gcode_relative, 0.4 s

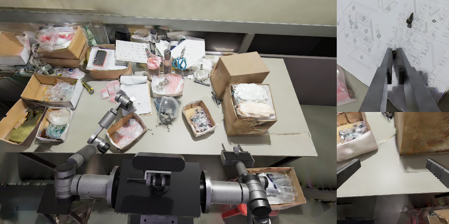R 316 -407 141, 79 -1 -62, -1 -100 0, 92. L 641 262 31, 40 -7 -91, -74 -61 -28, 6. Camera -107 -26 1298, 48 1 -88, 5 -100 2

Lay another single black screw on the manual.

T2 G91 G1 X0.6 Y-0.4 Z0.6 A0.5 B0.1 C0.2 S20.1
